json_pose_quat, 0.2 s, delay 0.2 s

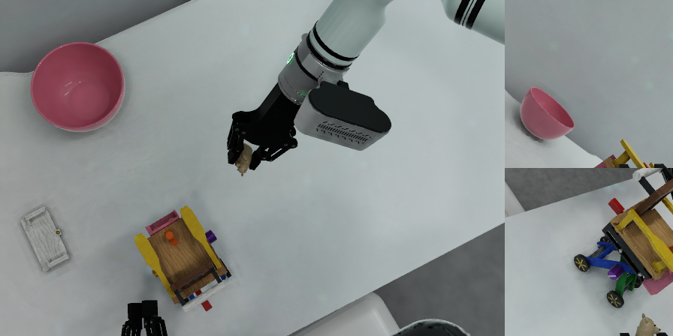R 354 -51 179, -12 58 -80, 53 72 44, 24. L 237 156 172, 92 -39 -7, -24 -68 70, 23. Camera 171 35 949, 21 -11 -97, -47 -88 0
{"right": {"position": [0.354, -0.051, 0.179], "rotation": [0.143, -0.247, -0.917, -0.279], "gripper": 0.024}, "left": {"position": [0.237, 0.156, 0.172], "rotation": [0.377, 0.717, 0.135, 0.570], "gripper": 0.023}}

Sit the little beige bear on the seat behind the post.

{"right": {"position": [0.339, -0.009, 0.211], "rotation": [0.207, -0.275, -0.875, -0.340], "gripper": 0.000}, "left": {"position": [0.237, 0.159, 0.182], "rotation": [0.322, 0.737, 0.052, 0.591]}}
